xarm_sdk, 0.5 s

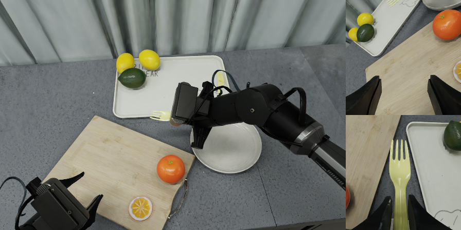R 365 -15 147, 44 51 -74, 90 -25 36, 12. L 204 186 162, 77 -39 -51, -63 -57 -53, 45. Camera 16 40 638, 59 -5 -81, -8 -100 0
right.set_servo_cartesian([364.6, -14.7, 147.4, 154.0, -34.5, 90.1])
right.set_gripper_position(94)
left.set_servo_cartesian([203.9, 185.7, 161.8, -134.0, -42.9, -83.3])
left.set_gripper_position(360)

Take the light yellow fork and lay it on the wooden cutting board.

right.set_servo_cartesian([271.3, 19.7, 152.6, 140.2, -32.2, 122.9])
right.set_gripper_position(0)
left.set_servo_cartesian([204.8, 130.5, 189.8, -135.3, -36.7, -104.1])
left.set_gripper_position(355)
